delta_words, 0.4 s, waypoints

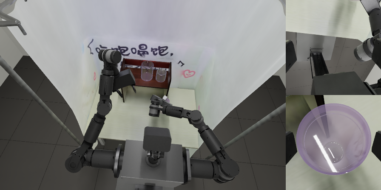R 206 1138 704, 35 79 50, 82 -1 -57, 85. L -74 832 580, 35 93 -9, 93 -33 16, 85. Camera 1310, 2 83 56, 100 -2 0

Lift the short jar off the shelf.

R left 33 up 108 away 14 tipaway 22 ccw 9 tipright 10 open 1 L right 0 open 1
